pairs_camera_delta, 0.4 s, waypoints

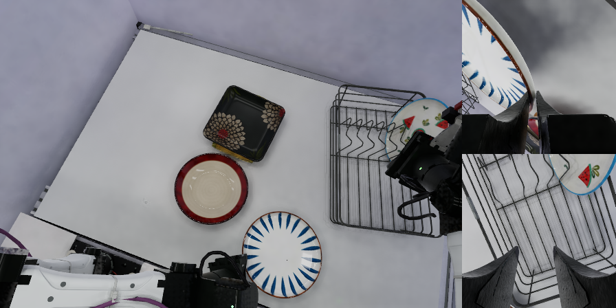R 371 29 582, 27 -30 91, 88 46 -11, 40. L 29 258 647, 50 23 83, -86 28 44, 7. Camera 774, 0 -33 -94

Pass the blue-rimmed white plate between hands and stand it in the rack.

R: position x=-69 y=+13 z=-21 rotation rx=+1.2 ry=-18.9 rz=+4.4 grip=+1 | L: position x=-14 y=-66 z=-30 rotation rx=+1.3 ry=+2.9 rz=-5.9 grip=-7
